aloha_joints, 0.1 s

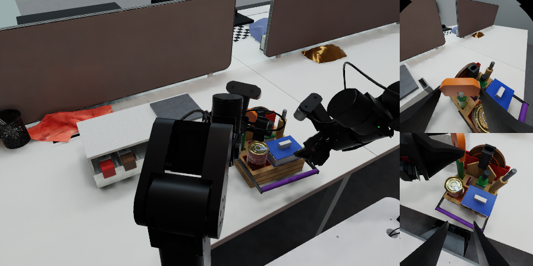R joints 54 66 49 -38 23 27, 220 -102 151, 60 22 -77, 35 -94 0, 45. L joints -39 95 55 21 8 8, 371 -27 169, 61 -71 -36, -76 -65 -2, 69. Camera -113 349 631, 68 -35 -65, -45 -89 0
[-0.678, 1.651, 0.955, 0.370, 0.137, 0.131, 0.78, 0.939, 1.149, 0.849, -0.663, 0.403, 0.478, 0.52]

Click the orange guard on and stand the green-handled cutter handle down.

[-0.674, 1.659, 0.931, 0.405, 0.146, 0.126, 0.32, 0.939, 1.149, 0.849, -0.663, 0.403, 0.478, 0.52]
